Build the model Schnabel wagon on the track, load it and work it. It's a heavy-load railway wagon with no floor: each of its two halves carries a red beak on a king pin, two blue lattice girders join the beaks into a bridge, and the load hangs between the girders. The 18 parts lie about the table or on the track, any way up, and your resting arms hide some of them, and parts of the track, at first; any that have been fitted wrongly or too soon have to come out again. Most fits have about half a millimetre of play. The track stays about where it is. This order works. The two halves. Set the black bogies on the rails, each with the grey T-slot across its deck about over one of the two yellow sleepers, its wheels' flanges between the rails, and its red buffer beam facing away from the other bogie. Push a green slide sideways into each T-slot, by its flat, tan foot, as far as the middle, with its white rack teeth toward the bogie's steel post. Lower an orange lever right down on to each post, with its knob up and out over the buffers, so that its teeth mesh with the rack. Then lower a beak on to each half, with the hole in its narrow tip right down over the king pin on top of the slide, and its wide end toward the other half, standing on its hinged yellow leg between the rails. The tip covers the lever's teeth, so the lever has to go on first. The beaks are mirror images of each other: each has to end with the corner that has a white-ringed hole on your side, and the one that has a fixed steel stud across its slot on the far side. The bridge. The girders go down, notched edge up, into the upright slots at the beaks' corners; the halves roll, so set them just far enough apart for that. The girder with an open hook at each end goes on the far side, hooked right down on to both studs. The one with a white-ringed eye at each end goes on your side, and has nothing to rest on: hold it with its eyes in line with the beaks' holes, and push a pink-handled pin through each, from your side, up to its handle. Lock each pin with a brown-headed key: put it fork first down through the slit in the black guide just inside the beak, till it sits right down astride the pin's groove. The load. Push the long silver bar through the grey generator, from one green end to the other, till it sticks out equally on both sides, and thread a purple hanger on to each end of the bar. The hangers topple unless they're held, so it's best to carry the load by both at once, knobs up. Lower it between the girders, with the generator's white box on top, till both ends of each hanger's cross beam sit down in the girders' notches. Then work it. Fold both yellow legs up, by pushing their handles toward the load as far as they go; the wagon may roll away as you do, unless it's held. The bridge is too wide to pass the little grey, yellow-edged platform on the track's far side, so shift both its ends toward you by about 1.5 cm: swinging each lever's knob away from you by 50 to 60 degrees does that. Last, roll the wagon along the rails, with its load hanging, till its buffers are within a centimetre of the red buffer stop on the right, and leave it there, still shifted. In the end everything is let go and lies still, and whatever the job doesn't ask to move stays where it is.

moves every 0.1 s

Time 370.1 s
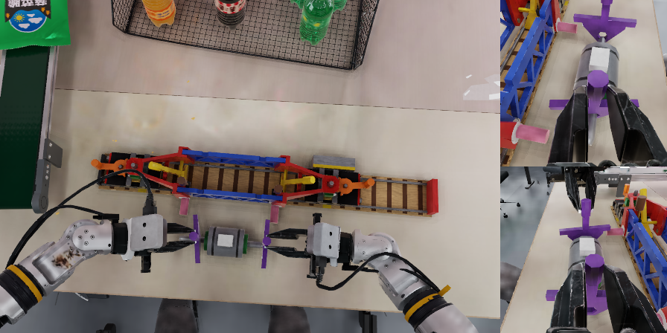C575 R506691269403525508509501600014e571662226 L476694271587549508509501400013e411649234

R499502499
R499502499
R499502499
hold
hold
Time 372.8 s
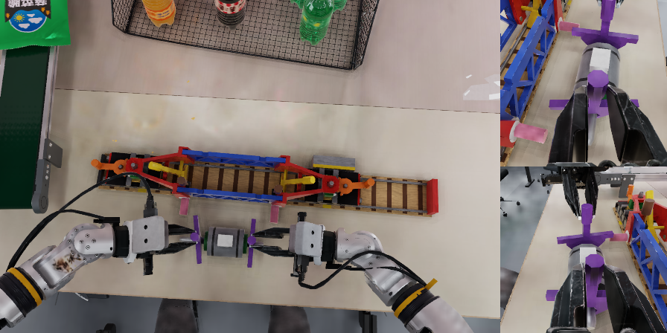C575 R500692270404526509509500600014e570664228 L477694271586550510511501401013e411649234

R498500499500511500490 L501499501500511499490
R500500499500516500490 L499500501500515500490
R500499501500517500490 L498500501501517501490
R501499501501511500490 L497500501501511501490
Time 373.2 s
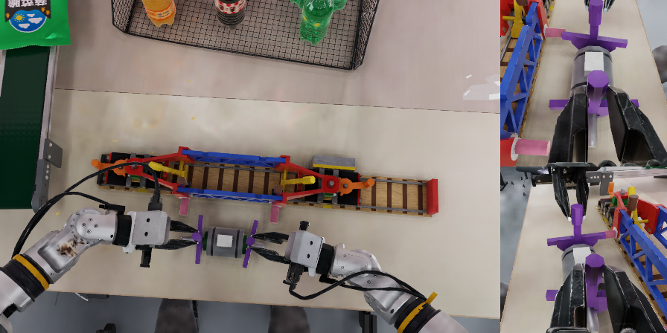C575 R499692270406526523524501597014e571663225 L477694271587549497496501400013e413652237

R503499500501505500490 L496501501500505501490
R505500501 L496500501
R506500501 L496500501
R505500501 L497500501
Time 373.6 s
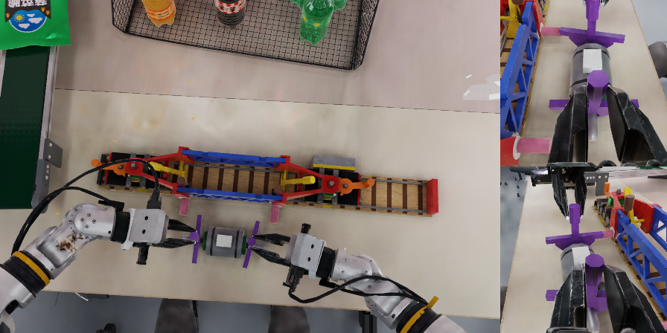C575 R500692269407525527528500596014e571662223 L476694271587549493492501400013e413652238

R504501501 L498500501
R503501501
R503501501
R503501501
R502501502
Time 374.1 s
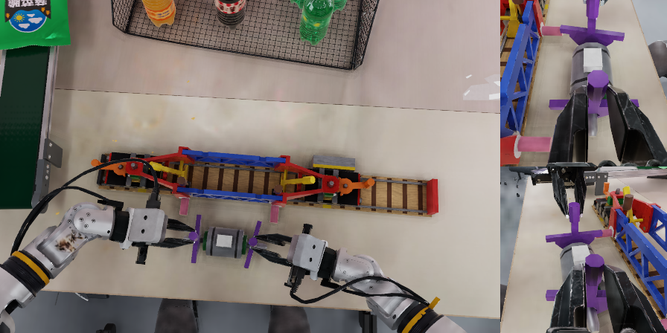C575 R501692269407525527528500596014e571662223 L476694271587549493492501400013e413652238

R502501501
hold
hold
hold
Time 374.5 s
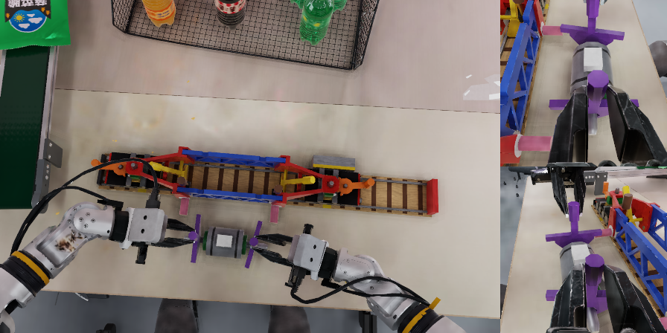C575 R501692269407525527528500596014e571662223 L476694271587549493492501400013e413652238

hold
R500500501500494500490 L499500502500501500490
R500501500500489500490 L498500503500502501490
R499501500499486500490 L498496504
R499501497498485501490 L500492502
